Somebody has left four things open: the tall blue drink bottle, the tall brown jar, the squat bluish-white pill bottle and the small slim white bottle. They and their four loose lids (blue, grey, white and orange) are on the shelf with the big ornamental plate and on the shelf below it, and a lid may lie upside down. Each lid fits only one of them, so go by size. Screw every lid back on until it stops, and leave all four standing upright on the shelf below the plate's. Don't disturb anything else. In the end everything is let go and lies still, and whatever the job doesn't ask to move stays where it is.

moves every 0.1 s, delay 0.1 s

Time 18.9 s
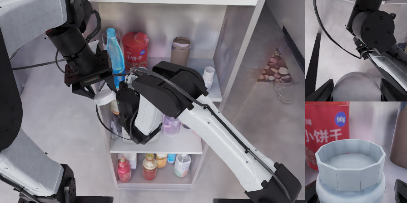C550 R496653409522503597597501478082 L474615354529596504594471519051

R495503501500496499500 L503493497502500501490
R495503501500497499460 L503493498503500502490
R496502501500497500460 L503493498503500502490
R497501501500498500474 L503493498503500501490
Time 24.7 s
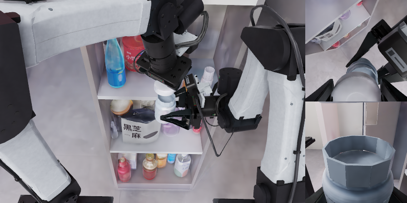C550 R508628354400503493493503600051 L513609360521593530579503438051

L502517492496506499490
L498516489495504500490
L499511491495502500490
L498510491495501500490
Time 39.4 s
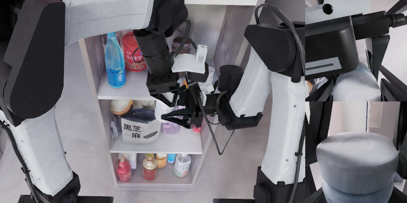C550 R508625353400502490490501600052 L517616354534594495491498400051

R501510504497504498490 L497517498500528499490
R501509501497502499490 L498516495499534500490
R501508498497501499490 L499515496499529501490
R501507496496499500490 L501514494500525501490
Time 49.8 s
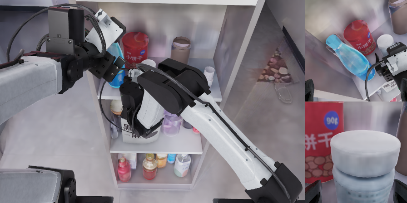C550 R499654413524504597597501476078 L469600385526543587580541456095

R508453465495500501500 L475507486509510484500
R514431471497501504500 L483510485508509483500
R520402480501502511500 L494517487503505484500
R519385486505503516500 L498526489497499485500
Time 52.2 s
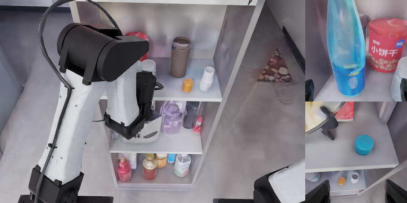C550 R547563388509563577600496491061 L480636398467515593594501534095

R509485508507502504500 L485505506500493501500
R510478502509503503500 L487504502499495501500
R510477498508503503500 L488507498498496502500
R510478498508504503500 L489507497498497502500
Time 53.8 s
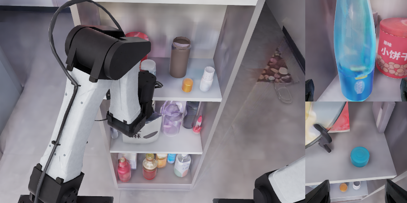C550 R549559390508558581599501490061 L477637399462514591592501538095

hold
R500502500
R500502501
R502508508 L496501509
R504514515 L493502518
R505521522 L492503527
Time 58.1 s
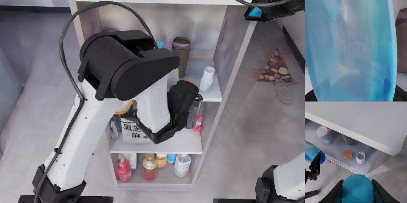C550 R560580380461574554585507552030 L513633388480516597598504520059

R481527475516450508490 L557520466503500498490
R480526482517454508490 L544524471502500500490
R481525487517458508490 L538521476502500500490
R479519493518465508490 L525516483502499500490
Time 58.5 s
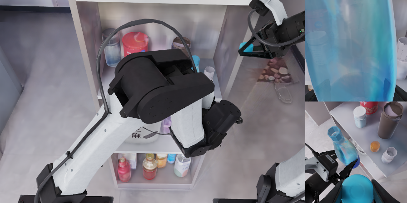C550 R556595371434569530553513584030 L534640379486515598599502514059

R479515498518470507490 L518513487502499500490
R478506503515480506490 L506509491
R477499506512488505490 L498508494501497503490
R480492506509494505490 L495506496501497503490
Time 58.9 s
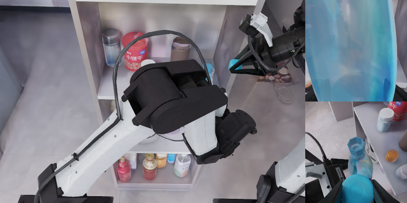C550 R551604369426564519531507595030 L540641377488515598599499512059

R487488505507497505490 L495506497501497503490
R492486505506499505490 L495506497501497504490
R493486505506500504490 L495506497501497503490
R494486505506500504490 L495505497500498503490
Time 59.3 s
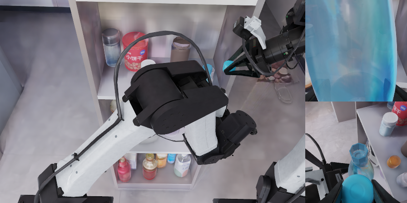C550 R549604370425564519529506595030 L539642376487514598599501514059

R493485504505500504490 L497502497
R494486503504500504490 L499500498
R496488502504500502490
R499490502503500501490
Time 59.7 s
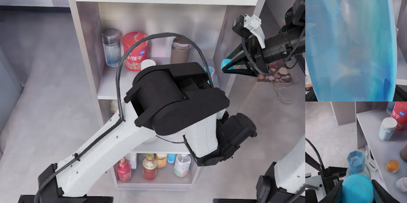C550 R548602370423560520528505596030 L539643376485514598599502515059

R500493502
R501497502
R501497502
R501498502
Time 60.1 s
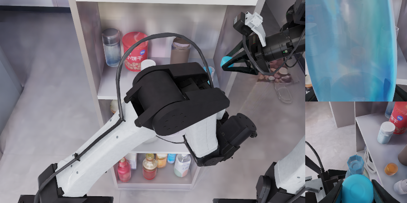C550 R547601370422559521528503596030 L539643376485514598599502515059

hold
hold
hold
hold
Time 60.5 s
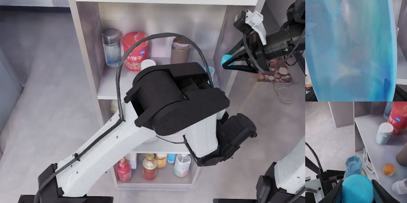C550 R548600371423559522528502596030 L539643376485514598599503515059

R492502502
R484502504
R477503504
R475504501497502500490
R478512498495503501490
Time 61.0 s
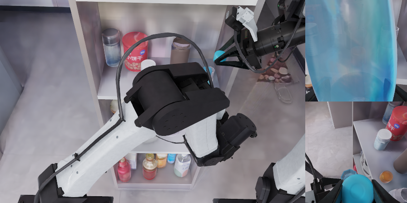C550 R541599374422559523526497596030 L539643376485514598599503515059

R483519496493503500490
R491526495492503500490
R497528494493503499490
R501523494494502499490
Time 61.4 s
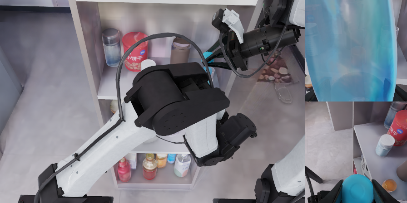C550 R536602374422558523527499596030 L539643376485514598599503515059

R502518494495502499490
R502514495496501499490
R502514495496501499490
R502513495496501499490
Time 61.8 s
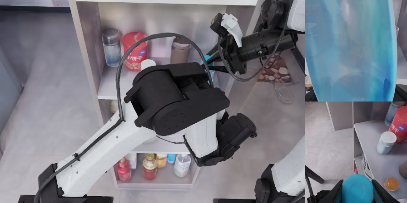C550 R536604374422558523528500596030 L539643376485514598599503515059

R502513495496501499490
R502510497497500499490
R502507499
R501505499
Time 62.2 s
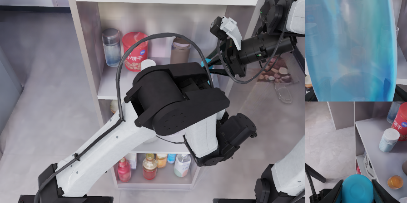C550 R536606373422559522529502596030 L539643376485514598599503515059

R501504499
R501504499
R501504499
R500503499
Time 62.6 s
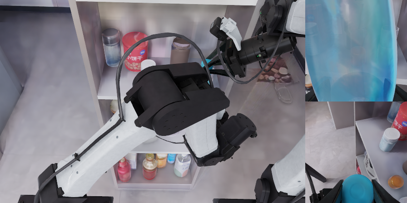C550 R536606373422559521529503596030 L539643376485514598599502515059

R500503499
R500503499
R500502499
hold
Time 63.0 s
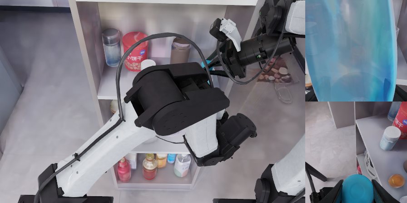C550 R536608373423561520529504596030 L539643376485514598599501515059

R499496500
R499495500
R498495500
R498495500
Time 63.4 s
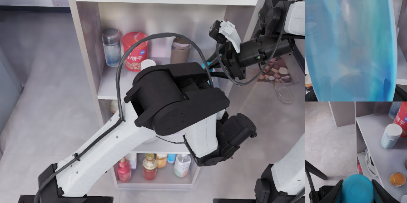C550 R536608373423561520528504596030 L538643376485514598599502515059

R499495500
R499495500
R499495501
R498495501
R498498501
R499501500
R499503500
R499505500
R498507500
R499506500
R498508500
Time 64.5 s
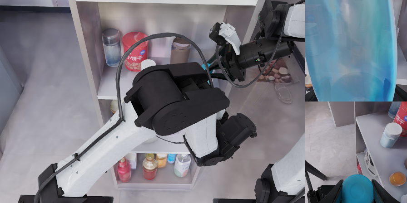C550 R537610373423561521529503596030 L538643376485514598599502515059

R498509500
R498510500
R499513499
R500500500500500500490
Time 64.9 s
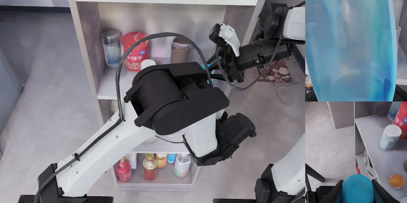C550 R536610373422558522528501596030 L538643376485514598599503515059

R500500500 L502499499
L502499499
L502499499
R500503501500502499490 L502499499
R501506502499505498490 L502499499
R501509500498507498490 L502499499
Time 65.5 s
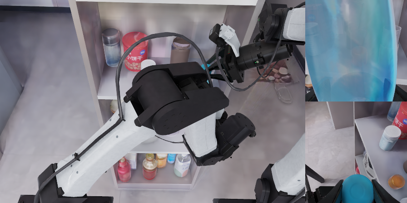C550 R536610373422558523529500596030 L538643376485514598599503515059

R501512500497508498490 L502499500
R501515500496508498490
R501517499495508498490
R500517499495506498490
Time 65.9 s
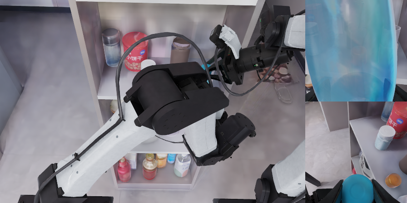C550 R536611374423556530535499594030 L538643376485514598599503515059

R500500500500500500490
R500500500500500500490
hold
hold
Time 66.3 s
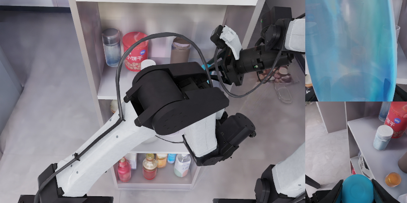C550 R536611374423556531537499593030 L538643376485514598599502514059

hold
R500512499497500498490
R502523498495500496490
R502523498495505496490
R502522499495510497490
R502522497493515497490
R502522497491518496490 L501498499
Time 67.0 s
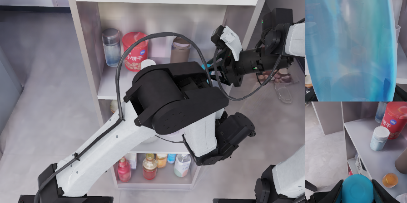C550 R537611374425554537543497590030 L538644376485515598599504514059

R502522497491520496490 L501498499
R502522497491522497490 L501498499
R503521498490530498490 L501498499
R504521498490537498490 L501499499
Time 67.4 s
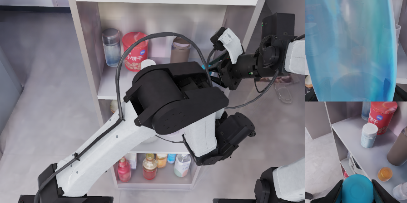C550 R537611375434554552560497580030 L538643376485514598599504515059

R505521498490541499490 L501499499
R507521499490543500490 L502499499
R509521499490543502490 L503500499
R510521499491542502490 L503500499
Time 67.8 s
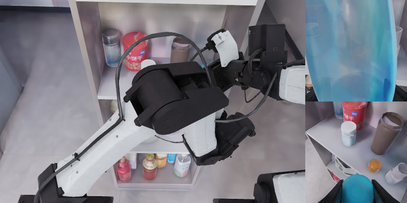C550 R537611375458555572585496553030 L537643376484514598599502516059

R511521498492541503490 L503500498
R511521498493541503490 L503500498
R511516497494541503490 L502500498
R510514496494531502490 L502500498
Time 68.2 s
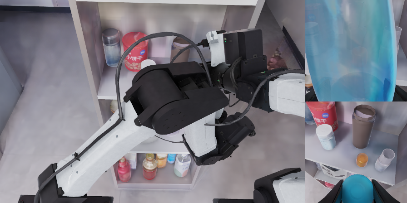C550 R538611375485556582598498519030 L538643376485514598599501515059

R509511498496520502490
R506511498497511502490
R503512498496506501490 L498499501
R501513498496504500490 L497498501
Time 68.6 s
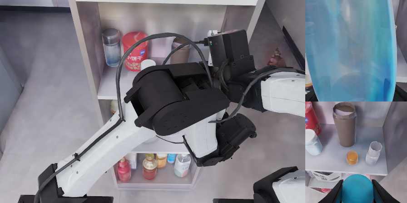C550 R540612375496557582600500504030 L539644376487515598599503513059

R500513498496503500490 L497498501
R500513498496502499490 L497498501
R500513497496502499490 L497498501
R500512496494502499530 L497498501
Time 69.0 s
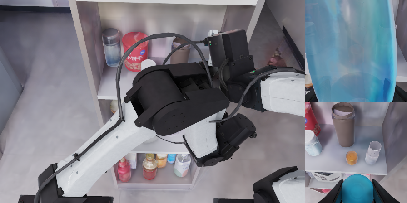C550 R540612375497557582600501503030 L539644375487515598599504513059

R500511494491502499530 L497498501
R500507497494502499519 L498499502
R501492505501504500500 L497502503
R501482509504504500500 L498502504
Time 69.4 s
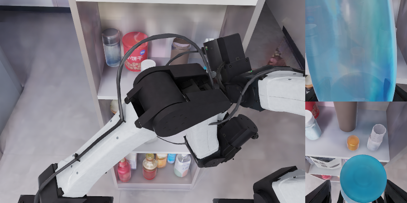C550 R539617371496565575600500506058 L539642375485513598599503514059

R502478508504504500500 L498502503
R502474509504505500500 L499502502
R503471508505505500500 L500502502
R503474509506505501500 L500502501
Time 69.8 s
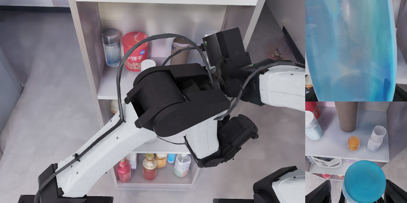C550 R539614371496567574600499506058 L539642375485513598599503515059

R504479508506505501500 L500502501
R504485507505505500500 L500502501
R505486506504505500500 L500502501
R505486507504505500500 L499502501
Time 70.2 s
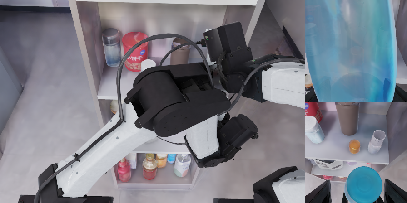C550 R538613372495566575600500506058 L539643375486514598599502514059

R504486507505505500500 L499501501
R504488506504504500500
R505493504503504499500
R504494503502502499500
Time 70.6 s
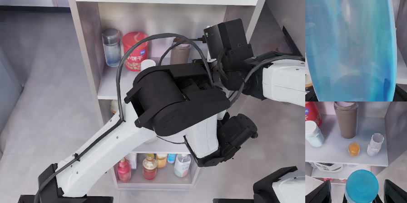C550 R539610373497564577600500504058 L539643375486514598599502514059

R503497502
R501498501
hold
hold
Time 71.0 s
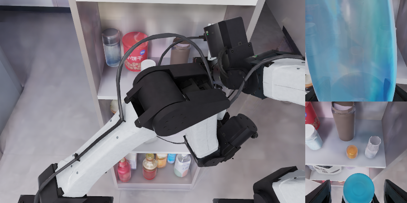C550 R539609373498563577600500502058 L539643375486514598599502514059

R501493502503499500500
R501487504505498501500
R501489503504498500500
R500496501
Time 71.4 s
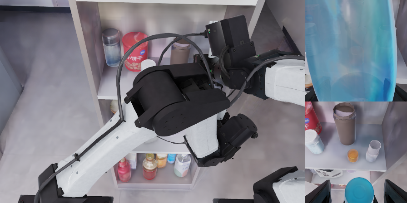C550 R539606374497560580600502503058 L539643375486514598599502514059

R500501501499491499500
R499501501499484499500
R497502499499470499500
R492505497499458499500
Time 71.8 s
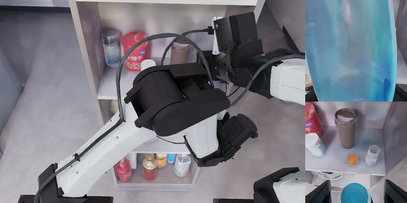C550 R542604376491558581599501510058 L539643375486514598599502514059

R486509493498447498500
R478511490498440498500
R474509489498433499500
R473501489502428502500
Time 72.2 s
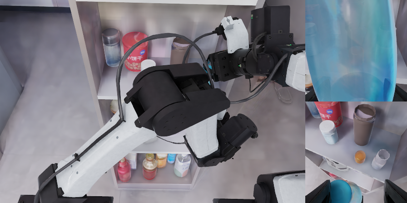C550 R543606376459565565586502552058 L539643375486514598599502514059

R474498488505430505500
R477497489509435507500
R482494495514454508500
R488493502518472508500
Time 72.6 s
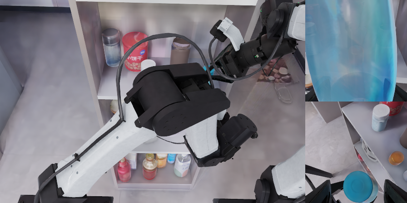C550 R538608373430567524541510591058 L539643375486514598599502513059

R492500499513485507500
R494507497506492506500
R496513497501495506500
R496519493497497506500
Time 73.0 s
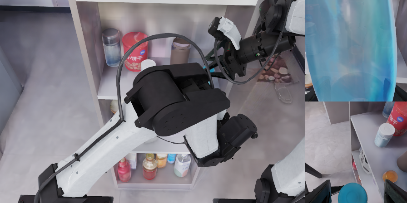C550 R537607375427563525531497595058 L539643375486514598599502513059

R496519491496497506500
R497515490495498506500
R497511491496498506500
R497510492496498506500
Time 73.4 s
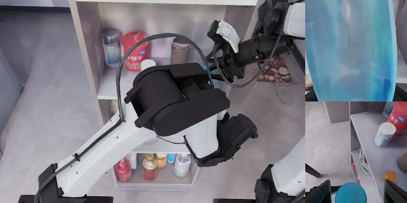C550 R537609375426563525530497595058 L539643375486514598599502514059

R497510492496498506500
R497510492496498506500
R497508493496499505500
R497504495498499504500
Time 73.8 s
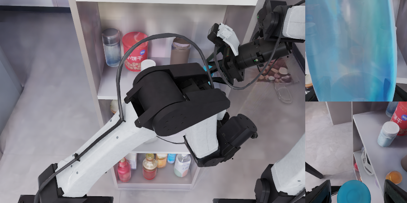C550 R536611373424561522529501596058 L539643375486514598599502514059

R498501497
hold
hold
hold
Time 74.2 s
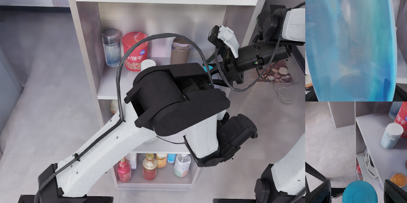C550 R536611373422559521528502596058 L539643375486514598599502514059

hold
R503500501
R505499501
R505498501500500499460
R502497502501500499460
R501496503501500499477
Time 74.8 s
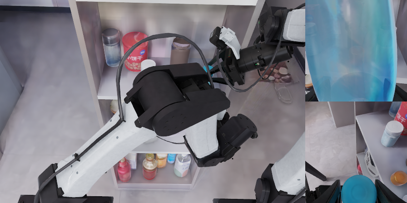C550 R537612372423560521528503596030 L539643375486514598599502514059

R501496502501500500484
R500496502501500500484
R500496502500500500484
R500496502
R501496503
